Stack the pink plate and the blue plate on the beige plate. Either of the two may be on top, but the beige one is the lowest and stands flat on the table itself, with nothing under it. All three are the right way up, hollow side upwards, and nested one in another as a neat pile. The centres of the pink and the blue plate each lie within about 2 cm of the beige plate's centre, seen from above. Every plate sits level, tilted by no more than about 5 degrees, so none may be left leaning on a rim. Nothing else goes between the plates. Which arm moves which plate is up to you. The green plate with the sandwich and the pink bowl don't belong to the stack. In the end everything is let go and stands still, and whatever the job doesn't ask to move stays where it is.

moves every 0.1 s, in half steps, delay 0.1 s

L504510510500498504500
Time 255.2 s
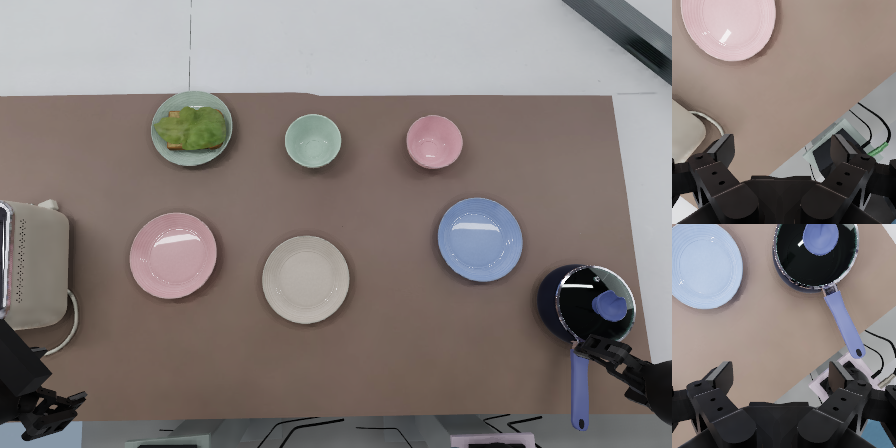C579 R600642223500600502575502434085 L399645220501600497574498433085

L514534536502496512500
L530572570504492524500
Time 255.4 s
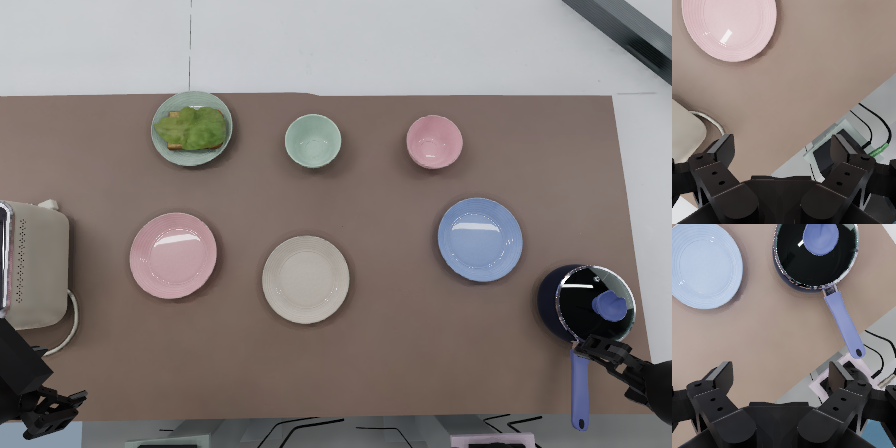C579 R600642223500600502575502434085 L400646222499600498575500434085

L548608598508490534500
L566638612514488542500
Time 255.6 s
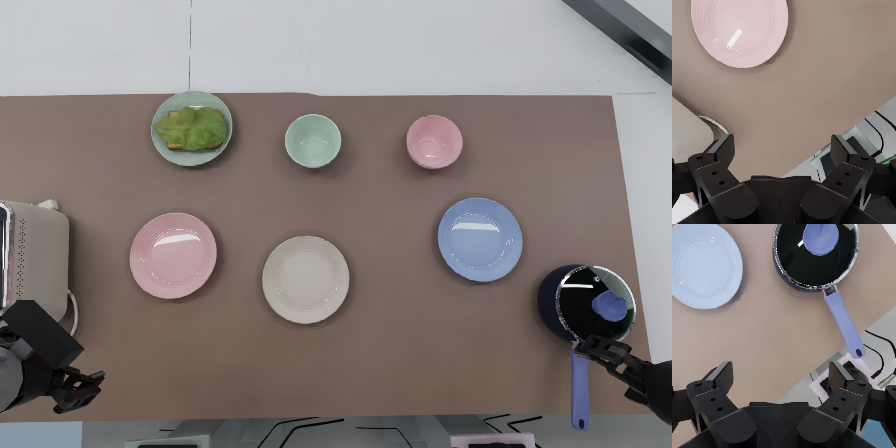C579 R600642223500600502575502434085 L402652228492600500576506436085

L582656612522488546500
L590664600528490546500
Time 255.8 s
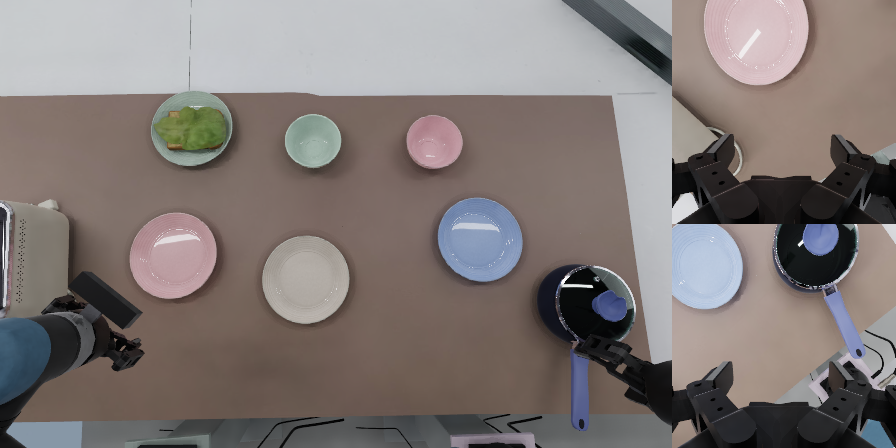C579 R600642223500600502575502434085 L409664239479598504577519439085

L594660582534492544500
L588648560538496538500
